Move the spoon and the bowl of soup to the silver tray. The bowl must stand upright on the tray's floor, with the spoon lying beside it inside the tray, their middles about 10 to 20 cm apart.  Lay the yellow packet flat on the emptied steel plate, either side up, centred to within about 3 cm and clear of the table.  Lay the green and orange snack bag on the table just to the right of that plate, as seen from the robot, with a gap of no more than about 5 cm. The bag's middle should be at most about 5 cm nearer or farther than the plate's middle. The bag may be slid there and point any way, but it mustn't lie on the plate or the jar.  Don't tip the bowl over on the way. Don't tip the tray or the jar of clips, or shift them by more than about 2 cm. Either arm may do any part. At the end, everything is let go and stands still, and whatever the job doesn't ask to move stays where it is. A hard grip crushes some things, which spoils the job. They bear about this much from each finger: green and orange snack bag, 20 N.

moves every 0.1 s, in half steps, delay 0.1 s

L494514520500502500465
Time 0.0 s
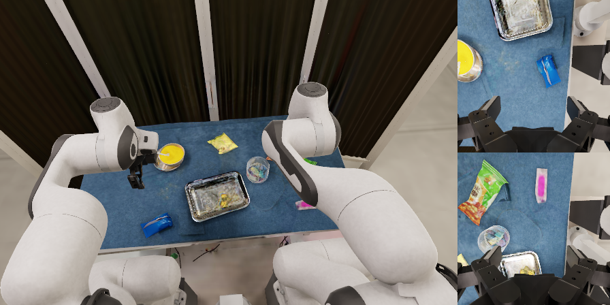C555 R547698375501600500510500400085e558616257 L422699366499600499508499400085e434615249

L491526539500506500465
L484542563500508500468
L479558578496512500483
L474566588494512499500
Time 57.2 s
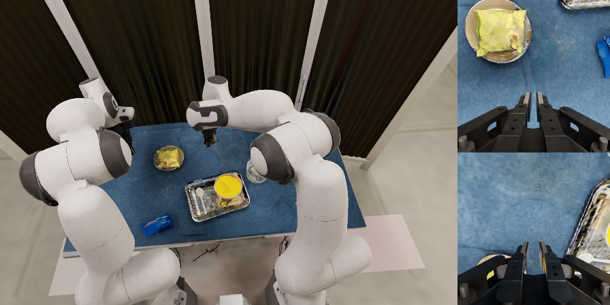C555 R471742431481598490549500413016e535627344 L390737417520595476512474404008e414624331

R609490465505482490500 L482492478
R614490464505480488500 L482492478
R622492463505478488500 L482492478
R605492467505482490500 L482492480
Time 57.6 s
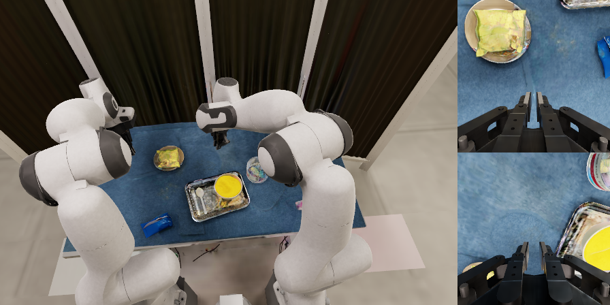C555 R484742427484598491556501417016e539623339 L390737417520595476512474404008e414624330

R609490465505482490500 L482492480
R614490464505482488500 L485492483
R622490461505480488500 L489492485
R605492467505482488500 L489492485
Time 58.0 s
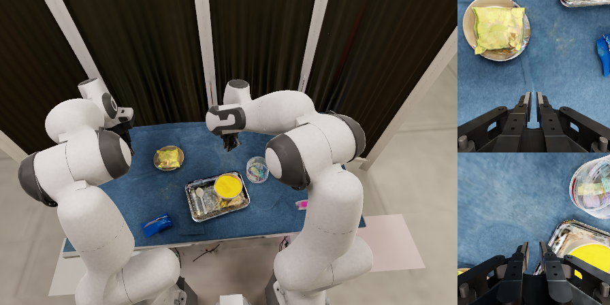C555 R493742424486599491561501421016e542620336 L389736416519595476512473404008e414623330

R609490465505482488500 L491494487
R614490464505480488500 L495496492
R622490461505478488500 L496498496
R605492465505482490500 L496500496
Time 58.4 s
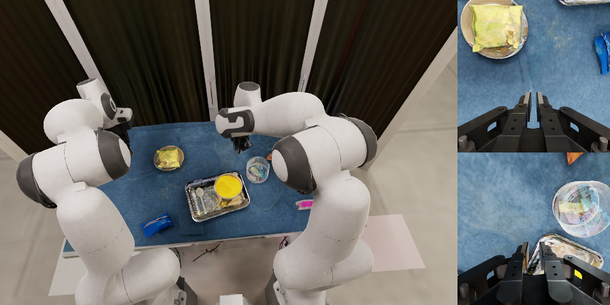C555 R506742421489599492568502426016e546616331 L388736415519595476512474404008e414623329

R610490463505482490500 L496500498
R612490462505482490500
R620490458505480488500
R604490463505484490500
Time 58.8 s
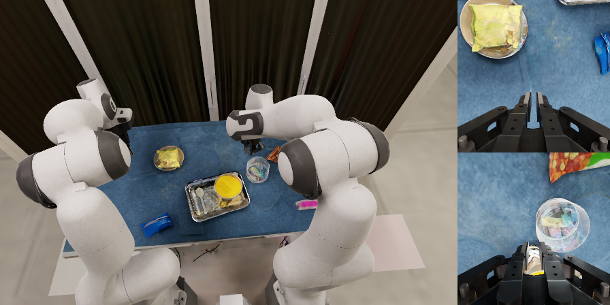C555 R516741418491599494572502431016e548614327 L388736415519595476512474404008e414622329

R606490461505482490500
R608490459505480490500
R618490456505478488500
R600492461503482490500
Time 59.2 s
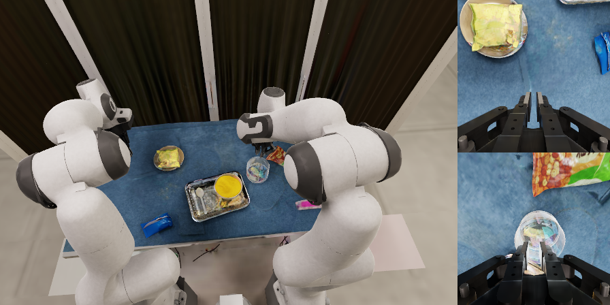C555 R530741415493600496578502437016e551612321 L387736415518595476512474404008e414622329

R602492459503482490500
R604492459505480490500
R614492456505478490500
R598492458503484490500
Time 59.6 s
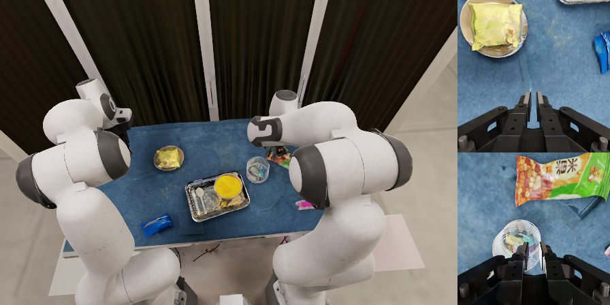C555 R541741412495600498582502443016e553610318 L387736415518595476512474404008e414622329

R594510458503484492500
R590530460503484492500
R592548460503484492500
R580564463501488492500
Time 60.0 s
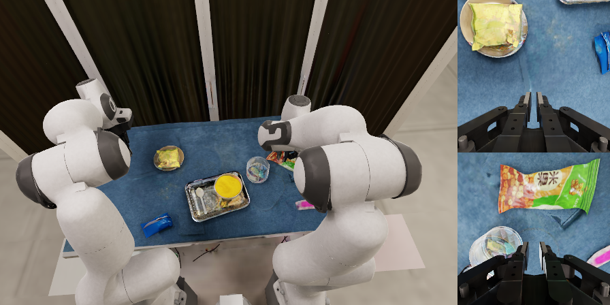C555 R550743409497600500585503448016e554610316 L387736415518595476512474404008e414622329

R563570469499490494500
R544572480497492494500
R533570487497494494500
R529562491496494496500
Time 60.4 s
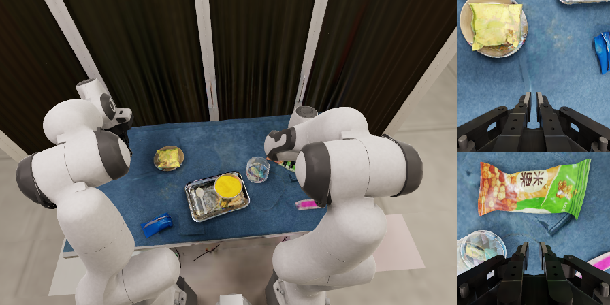C555 R557752406498600502587503450016e555611319 L387736415518595476512474404008e414622329

R529548491496494496500
R529538491494494495500
R531532491496496496500
R531528493496496496500
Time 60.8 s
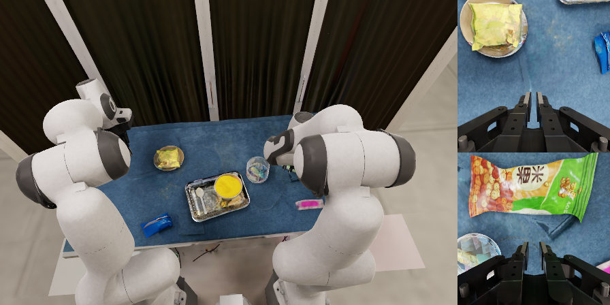C555 R557757406498600501587502450016e556613324 L387736415518595476512474404008e414622329

R531530493496496496500
R529532491496494496500
R529534491496494496500
R529530492496494496500
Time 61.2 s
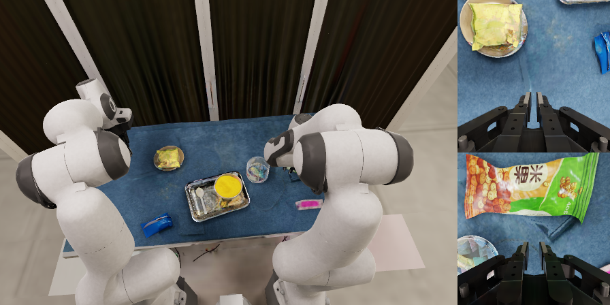C555 R557759406498600502586502450016e556613325 L387736415518595476512474404008e414622329

R529524491496494496500
R529518492496494496500
R527514492496494496500
R527512492496494496500
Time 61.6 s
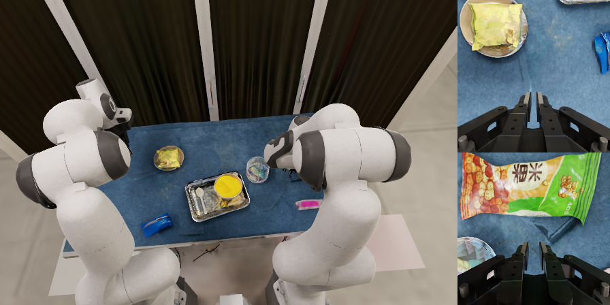C555 R557761406498600502587502450016e556614327 L387736415518595476512474404008e414622329

R527512492496494496500
R527512492496494496500
R527512492496496498500
R523510494
R516508495
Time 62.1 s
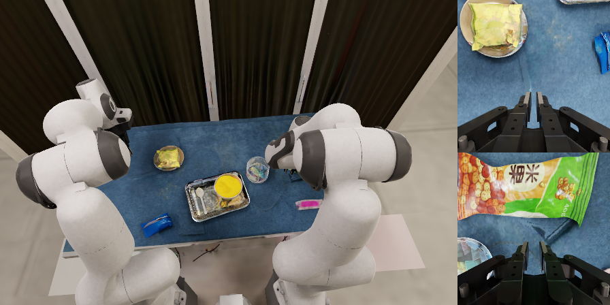C555 R560762405499600501587501451016e556614327 L387736415518595476512474404008e414622329

R508506497
R504504498
R502504498
R502504498
R502504498
R502502498
hold
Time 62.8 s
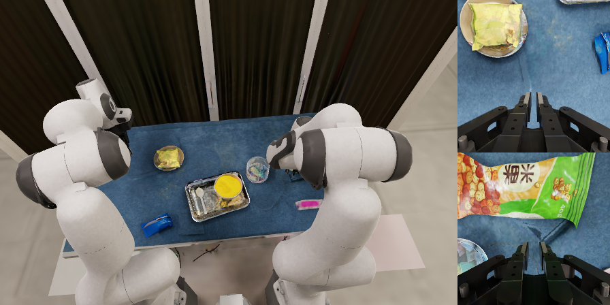C555 R560762405499600500587501451016e557614328 L387736415518595476512474404008e414622329

hold
hold
hold
R506516505498500500540 L502500500500500500540
R505528507498500500540 L502500500500500500540
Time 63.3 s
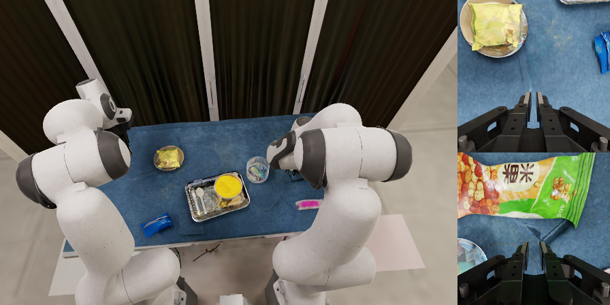C555 R561763405500600500587500451016e557615328 L387736415518595476512474404010e414622329

R505530508500500500540 L502500500500500500540
R503534512500500500540 L502500500500500500540
R503534512500500500537 L502500500500500500540
R501530514502500500524 L502500500500500500536
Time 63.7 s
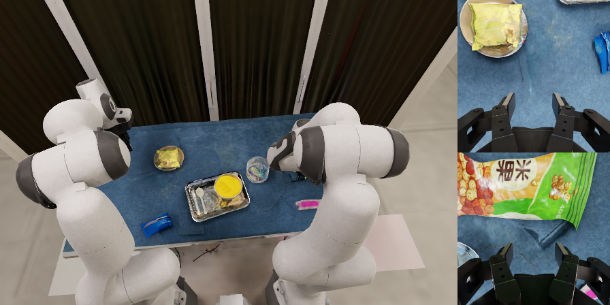C555 R561766404500600499587500451062e557616331 L387736415518595476512474404055e414622329

R501526512502500500511 L502500500500500500524
R501524512 L500498500500500500512
R501520510
R501520510
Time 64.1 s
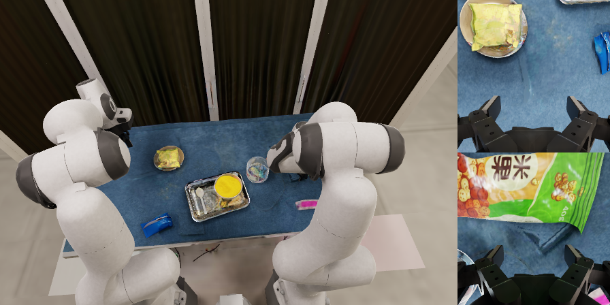C555 R561771405499600499587500452079e558618335 L387736415518595476512474404085e414622329

R501520510
R501514510
R501510510
R501504510
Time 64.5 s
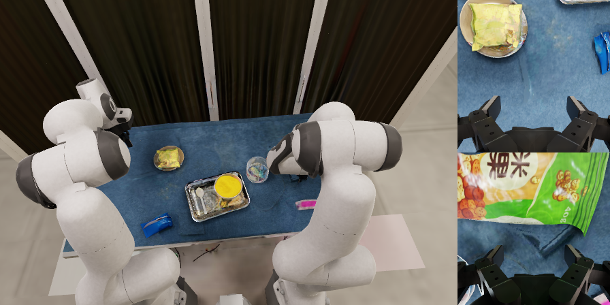C555 R562773404499600499587500452079e558619337 L387736415518595476512474404085e414622329

R501502510
R499500510
R499500510
R499500510
R499500510
R499500510
R499500508
R500502504
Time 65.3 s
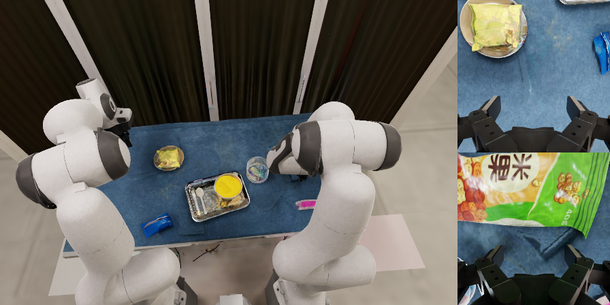C555 R562773405499600499587500452079e558620338 L387735415518595476512474404085e414622329

hold
hold
hold
hold
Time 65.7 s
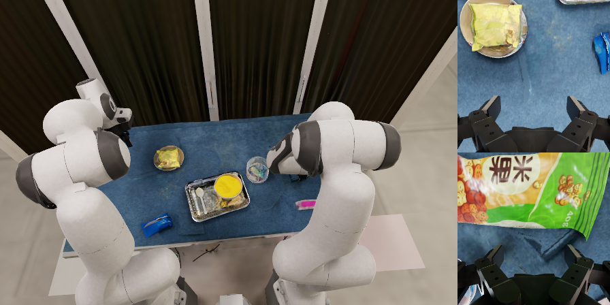C555 R562773406499600500587500452079e558620338 L387735415518595476512474404085e414622329

hold
R503500508
R509502517
R518504524500490500500
R528504527500482500500
R536506529498470500500
R539506532498464500500
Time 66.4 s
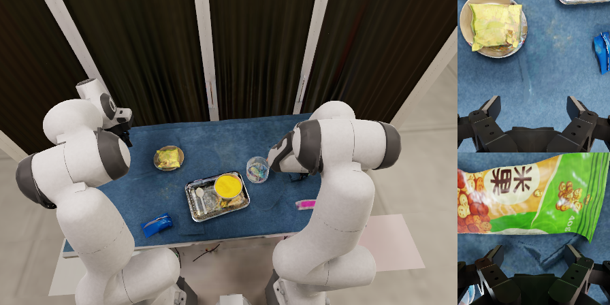C555 R564773409500600501590501457079e559621340 L387735415518595476512474404085e414622329

R537504533496458500500
R535504537496456500500
R531502539496454502500
R526500542496454502500
